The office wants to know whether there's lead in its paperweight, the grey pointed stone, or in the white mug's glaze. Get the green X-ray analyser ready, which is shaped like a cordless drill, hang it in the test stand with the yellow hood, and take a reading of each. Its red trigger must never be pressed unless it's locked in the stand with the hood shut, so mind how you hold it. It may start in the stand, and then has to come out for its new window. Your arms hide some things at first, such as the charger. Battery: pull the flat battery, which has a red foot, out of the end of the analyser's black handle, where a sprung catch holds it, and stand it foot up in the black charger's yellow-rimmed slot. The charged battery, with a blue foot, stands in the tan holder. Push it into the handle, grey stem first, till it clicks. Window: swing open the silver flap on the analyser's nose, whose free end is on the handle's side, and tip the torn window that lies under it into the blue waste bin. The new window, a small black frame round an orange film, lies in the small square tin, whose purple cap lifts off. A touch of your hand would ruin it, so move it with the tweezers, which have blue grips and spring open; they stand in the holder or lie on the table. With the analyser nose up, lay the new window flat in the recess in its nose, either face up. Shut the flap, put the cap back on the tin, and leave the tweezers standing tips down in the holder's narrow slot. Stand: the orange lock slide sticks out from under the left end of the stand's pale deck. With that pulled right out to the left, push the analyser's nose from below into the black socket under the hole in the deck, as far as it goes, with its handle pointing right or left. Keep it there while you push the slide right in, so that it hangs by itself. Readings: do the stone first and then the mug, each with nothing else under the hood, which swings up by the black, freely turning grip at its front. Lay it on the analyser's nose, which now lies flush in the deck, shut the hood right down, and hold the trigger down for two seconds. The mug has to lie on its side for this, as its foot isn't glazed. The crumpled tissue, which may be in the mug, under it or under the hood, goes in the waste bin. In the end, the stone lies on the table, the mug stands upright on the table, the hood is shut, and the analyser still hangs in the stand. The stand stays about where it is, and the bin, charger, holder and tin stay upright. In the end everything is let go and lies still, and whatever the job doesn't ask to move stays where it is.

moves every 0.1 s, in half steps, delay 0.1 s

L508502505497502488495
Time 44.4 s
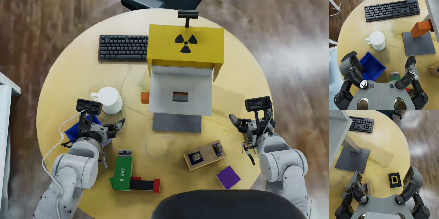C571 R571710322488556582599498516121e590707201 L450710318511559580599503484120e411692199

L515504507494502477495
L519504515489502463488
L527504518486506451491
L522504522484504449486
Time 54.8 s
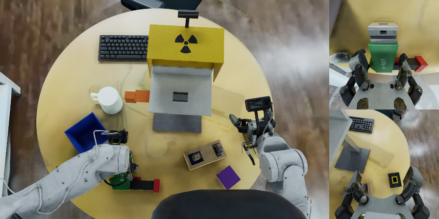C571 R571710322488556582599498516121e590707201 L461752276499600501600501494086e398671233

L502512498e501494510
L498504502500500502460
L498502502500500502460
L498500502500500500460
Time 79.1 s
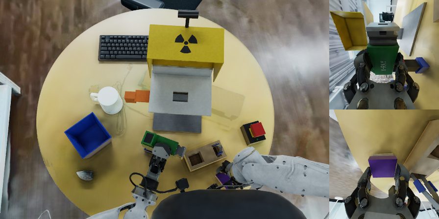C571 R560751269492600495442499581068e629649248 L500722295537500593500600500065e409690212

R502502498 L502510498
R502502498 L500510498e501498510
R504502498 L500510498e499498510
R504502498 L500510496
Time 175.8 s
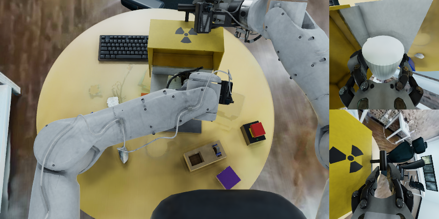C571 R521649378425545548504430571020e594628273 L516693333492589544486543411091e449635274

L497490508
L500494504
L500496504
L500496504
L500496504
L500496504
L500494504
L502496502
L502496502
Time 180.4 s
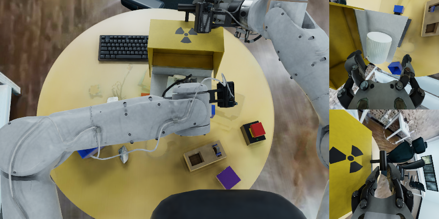C571 R521649378424544548505430572020e595626273 L518684320514588546516544411099e434622271

L504510452496474450500e423526478
R499492482506500500490 L499516458496472454495
R501482464512500501490 L503522456492472451500
R501474440516498499490 L505528462490472451494
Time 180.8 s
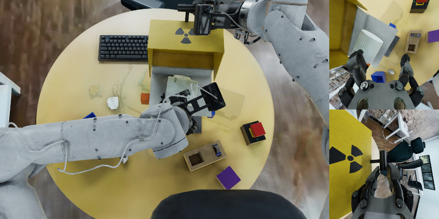C571 R521647375425542551505427568020e600625270 L519686312536580549549528417094e420630267

R501474432520498500490 L507534464490472451500
R500478426522498500490 L506540470488470451494
R502484426522498498490 L506544472486470451500
R502490426522498498490 L506548478486470451495
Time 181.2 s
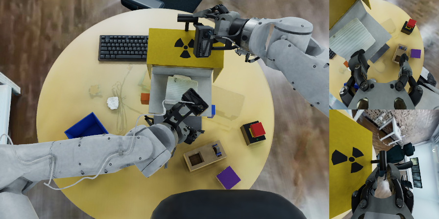C571 R520643362425534556504417555020e614626262 L521693308552566554571501430087e411647260

R502496428522500500490 L506550480486470453500
R502502428522500500490 L505552484486468453494e489616429
R502506428522500500490 L507554488486468453500e500618420
R501512430520500498490 L507558492484468453494
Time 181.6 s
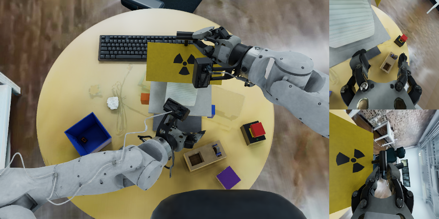C571 R519643347425525561503409540020e624629254 L523701306560550562580468449080e408668247

R501518432520500498490 L506558500484468453500
R501522434522500500490e533534464 L505558508484468453494
R503528434522500500490e529538466 L507560513484466453500
R503534438520502500490 L507560517484466453495
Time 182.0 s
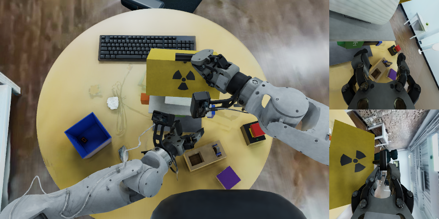C571 R518647333425515564501403525020e630633247 L525711308560535572572437471074e414686232

R502536442520502500490 L507562519484468453500
R502542444520500500490 L504562524484468453494
R504546446520500500490 L504562526484466453500e577550438
R504550452520502500490 L506560531483466455500e584542446
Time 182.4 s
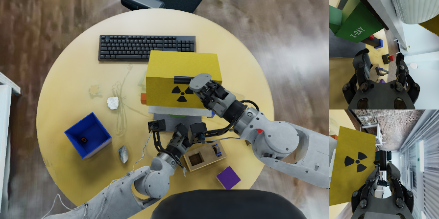C571 R517656321425506566500400508020e633639243 L527721314552522582548412493068e426697220

R503552456520502502490 L506562533482468452500
R503552464518502501490 L503556534483470455500
R504552470516502499490 L503554534485472459500
R504548478514502499490 L504540524488480471500
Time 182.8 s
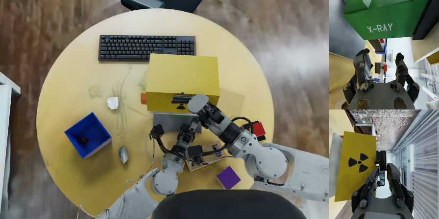C571 R517666312425496566499400493020e634645242 L529731321540515590515402510067e441703214

R503546482512502501490e496534500 L503528516491488483500
R503538488508502501490e496530498 L499510510496494494500
R503534492506502500490 L500504504
R502516500
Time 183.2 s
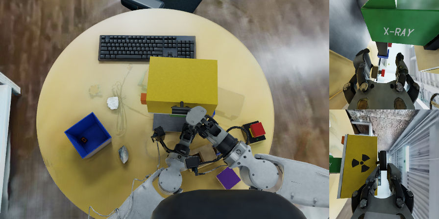C571 R517673309425490566500401485020e633649242 L529735323536516592507401515067e447703213

R504510502
R504510502
R504510502
R504508502
R504508502
R504510502
R504510502
R504508502
R504508502
R504510502
R504510502
R504508502
R504508502 L501500514
R504510502 L504502530500500498500
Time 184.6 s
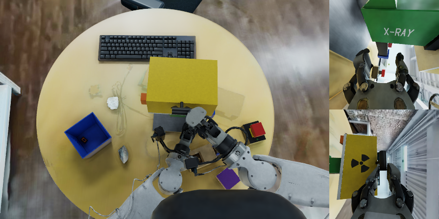C571 R517673309425489566500401485020e632650242 L529735324536516592507401515067e448703215

R504510502 L507502545
R504508502 L506506549
R504508502 L505504540
R504510502 L502504528
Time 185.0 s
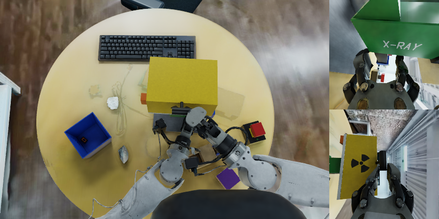C571 R517673309425489566500401485020e632650242 L530736332536516592507401514067e452702220

R504510502 L501502514500500500494
R504508502 L502500504500500500494
R504508502 L502500500500500500487
R504510502 L502500500500500498487
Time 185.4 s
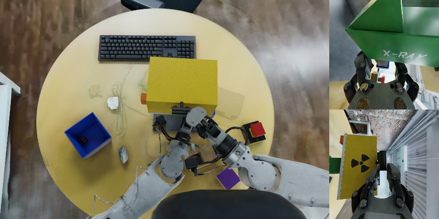C571 R517673309425489566500401485020e632650242 L530737334536516592507401515059e453702222

R504510502 L502496500500500498487
R504508502 L502494500502500498487
R504508502 L504492500502500498487
R504510502 L504492500502500500494
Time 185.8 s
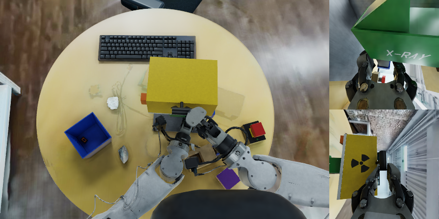C571 R517673309425489566500401485020e632650242 L530737334535516592507401515051e453702222

R504510502 L504492500502500500494
R504508502 L504492500500502498494
R504508502 L504492500500502498504
R504510502 L504492500
